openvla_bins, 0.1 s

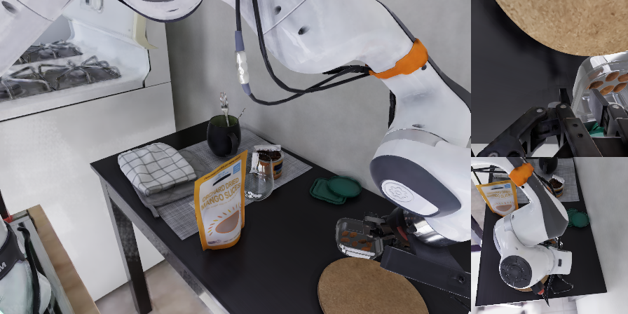R 297 170 640, -5 43 90, -94 -32 10, 29. Camera 509, 1 -85 -53

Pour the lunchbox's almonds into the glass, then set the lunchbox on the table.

128 128 128 128 128 128 0
